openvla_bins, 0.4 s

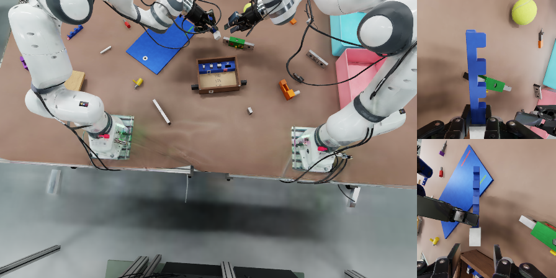R 104 -540 1016, -73 11 67, 67 -5 74, 44. L 30 -558 1058, 70 20 68, 71 -32 -63, 20. Camera 1035, 0 -22 -98

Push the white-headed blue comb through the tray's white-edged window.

128 128 128 128 128 128 131 128 128 128 127 128 128 0
